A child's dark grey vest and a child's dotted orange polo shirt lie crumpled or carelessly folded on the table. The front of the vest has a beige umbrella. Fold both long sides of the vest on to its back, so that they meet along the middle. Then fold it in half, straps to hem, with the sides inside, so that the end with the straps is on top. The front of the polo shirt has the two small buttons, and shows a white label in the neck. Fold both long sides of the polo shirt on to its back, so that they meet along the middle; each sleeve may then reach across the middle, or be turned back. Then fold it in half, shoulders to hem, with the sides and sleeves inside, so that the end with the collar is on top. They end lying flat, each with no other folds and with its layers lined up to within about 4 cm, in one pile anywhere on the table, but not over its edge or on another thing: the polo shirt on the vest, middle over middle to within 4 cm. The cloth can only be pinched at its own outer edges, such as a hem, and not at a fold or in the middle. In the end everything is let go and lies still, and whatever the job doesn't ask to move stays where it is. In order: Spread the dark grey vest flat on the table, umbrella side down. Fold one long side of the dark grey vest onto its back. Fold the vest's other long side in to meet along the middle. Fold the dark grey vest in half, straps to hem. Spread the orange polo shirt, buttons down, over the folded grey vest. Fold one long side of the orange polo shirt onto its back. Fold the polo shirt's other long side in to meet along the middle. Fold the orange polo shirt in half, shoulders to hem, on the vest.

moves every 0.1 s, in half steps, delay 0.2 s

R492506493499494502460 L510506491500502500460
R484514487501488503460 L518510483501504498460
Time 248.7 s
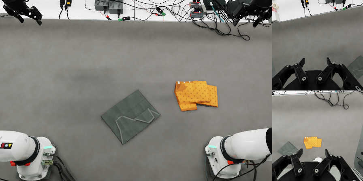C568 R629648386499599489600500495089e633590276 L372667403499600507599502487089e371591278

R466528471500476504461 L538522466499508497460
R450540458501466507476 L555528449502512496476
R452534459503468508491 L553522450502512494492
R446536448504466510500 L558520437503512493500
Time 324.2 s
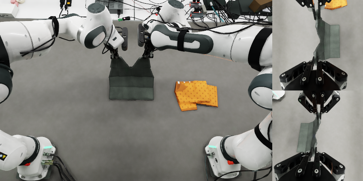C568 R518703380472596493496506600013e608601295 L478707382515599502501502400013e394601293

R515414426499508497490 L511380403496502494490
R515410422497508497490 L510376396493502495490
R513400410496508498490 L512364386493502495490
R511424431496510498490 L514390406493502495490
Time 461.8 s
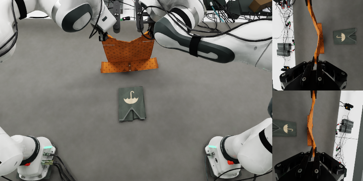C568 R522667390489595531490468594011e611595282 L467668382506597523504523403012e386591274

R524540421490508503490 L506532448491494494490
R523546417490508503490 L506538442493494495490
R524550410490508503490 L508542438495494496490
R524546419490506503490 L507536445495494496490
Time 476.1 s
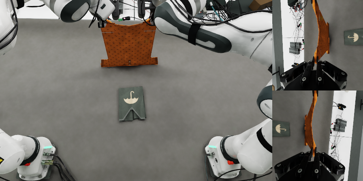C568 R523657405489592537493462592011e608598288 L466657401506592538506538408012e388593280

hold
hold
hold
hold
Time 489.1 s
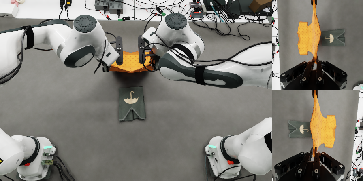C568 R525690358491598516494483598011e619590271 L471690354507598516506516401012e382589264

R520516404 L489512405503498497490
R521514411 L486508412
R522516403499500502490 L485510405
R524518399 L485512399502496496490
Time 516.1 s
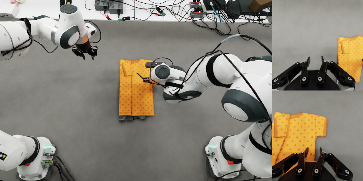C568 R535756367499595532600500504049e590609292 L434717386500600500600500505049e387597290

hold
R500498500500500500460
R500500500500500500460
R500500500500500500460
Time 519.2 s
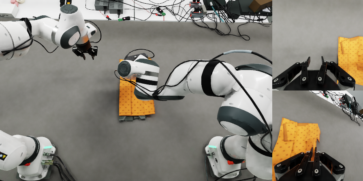C568 R521731368538583540591458501011e580614285 L434718386500600500600500505049e387597290

R429538484486502466490
R433542484485502468490
R442546483483502472490
R448548483483502474490
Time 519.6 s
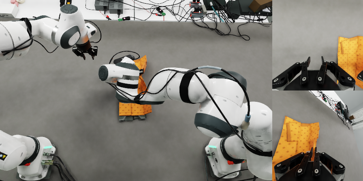C568 R511734369552575541582443500011e568629286 L434718386500600500600500505049e387597290

R462542482482502480490
R473532482482502486490
R484522481481504494537
R491510479482504497537
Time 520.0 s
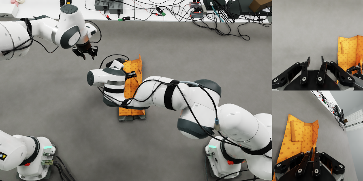C568 R505738369561568542575434499011e561645287 L434718386500600500600500505049e387597290

R493490475481504499537
R491476470479504498527
R495482470479502498514
R495482470478500500500
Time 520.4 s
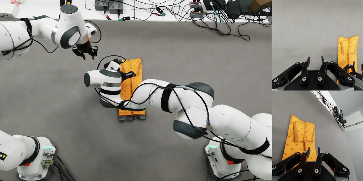C568 R502737369561567542574433498046e559651287 L434718386500600500600500505049e387597290

R499488471478500500500 L500500500
R503486471477500499500 L502500501500502500500
R507484473477500499500
R508482471477500499500 L502502501
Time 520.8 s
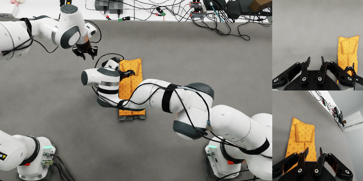C568 R500734369560568542575434499049e559651287 L434718386500600500600500505049e387597290

R509482471477500499500 L501502503501504498500
R510480470477500499500
R510482470477502499500 L501504503
R513488469477502497500 L501504503
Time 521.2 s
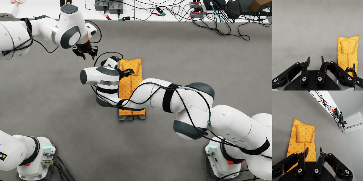C568 R499731369560568543575434501049e559650287 L434718386500600500600500505049e387597290

R513494469477502497500 L501504503
R513500469479502498500 L501502503
R513502469479502498500
R513502469479502498500
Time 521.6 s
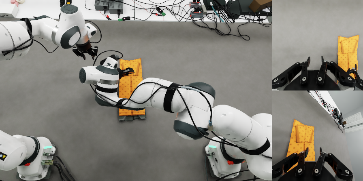C568 R499729369560568542575434501049e559649287 L434718386500600500600500503049e387597290

R512502470479502498500
R510500476481502499500
R508500486487502501500
R505500493493500501500
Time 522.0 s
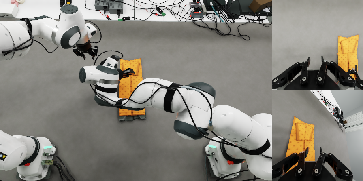C568 R500730366561570538574433504049e560649287 L434718386500600500600500503049e387597290

R503502499
R503504499
R503506497 L503500497
R502506496
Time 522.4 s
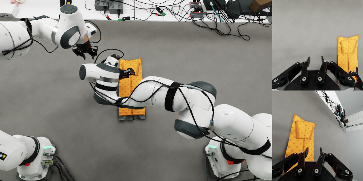C568 R500729365560571536575434506049e560648287 L434718387501600500600499503049e387597290

R501506498
hold
hold
hold
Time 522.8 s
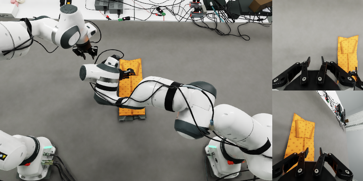C568 R501730365561571535574433507049e560648287 L434718386501600500600499503049e387597290

hold
hold
hold
R505496513494490504500 L507508505501514498500
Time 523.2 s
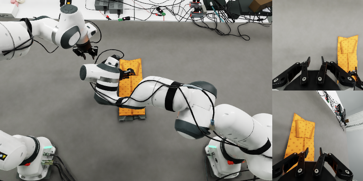C568 R501730365560572535574434507049e560647287 L435718386501600500600499503049e387597290

R514490525485480509500 L514514512502526496500
R526492537476470512500 L523522518503538493500
R538492544469464511500 L530526523504544491500
R547496545467460512500 L534530529504548491500
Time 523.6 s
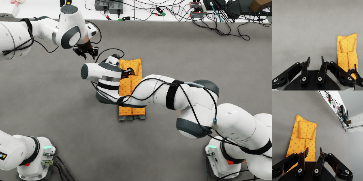C568 R500731368554576536577438515049e563642288 L436719387503600501600497492049e387598291

R547502543467456512500 L535528531504550491500
R546508540467456512500 L538528533504552491500
R542510539467456512500 L540526536504552491500
R541512538466456514500 L540526536505552489500
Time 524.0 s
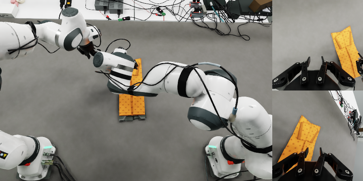C568 R505731376541585532576449540049e571630293 L441723390508600502594493467049e388600295

R536514538464456515500 L541526536505552489500
R535514540465456516500 L540526536506552490500
R534514544469456518500 L540526536508552490500
R533514546475454518500 L541526536510552491500
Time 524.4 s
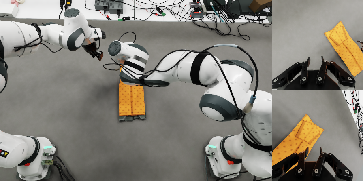C568 R510733382528593525568463563049e580623298 L446727394514599501581489443049e388603300

R531514545479452520500 L542526534510552491500
R531514545483452521500 L542526534511552489500
R532512543484452524500 L542528534511552489500
R533512546486452524500 L542528534511550489500
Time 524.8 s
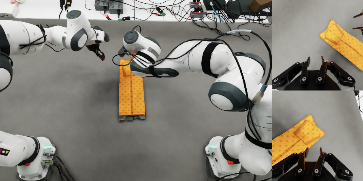C568 R514735389514597520556475579049e587620304 L450731397518598502565490425049e388606304

R533512546486450524500 L542528534511550489500
R534512548488450525500 L544528535513550490500
R532512550488450525500 L544528535513552488500
R531514551488452525500 L548530535513550490500
